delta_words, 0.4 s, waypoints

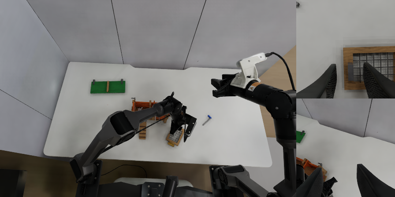R 256 538 320, -36 65 67, 91 8 41, 41. L 179 909 255, 31 94 -16, -47 0 -88, 34. Camera 968, 1 91 42, 100 -1 0

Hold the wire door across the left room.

R right 0 tipaway 0 open 1 L right 2 down 32 near 4 tipnear 1 tipleft 1 open 1
